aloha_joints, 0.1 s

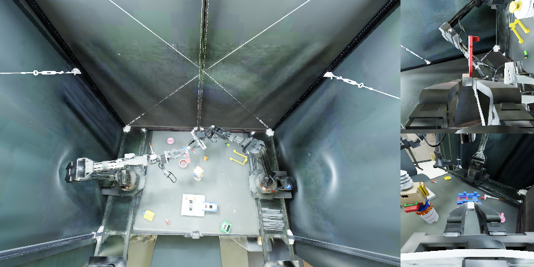R joints -42 35 -9 -97 -71 61, 209 64 180, -55 79 -27, 80 59 9, 15. L joints 16 -30 47 3 -13 100, 118 83 350, 25 -96 -9, 18 14 -97, 13. Camera -196 16 1252, 43 -2 -90, 1 -100 3
[0.282, -0.524, 0.815, 0.057, -0.218, 1.742, 0.21, -0.737, 0.606, -0.156, -1.698, -1.233, 1.061, 0.24]

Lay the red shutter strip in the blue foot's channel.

[0.389, -0.477, 0.885, 0.083, -0.414, 1.654, 0.00, -0.761, 0.594, -0.153, -1.692, -1.229, 1.111, 0.00]
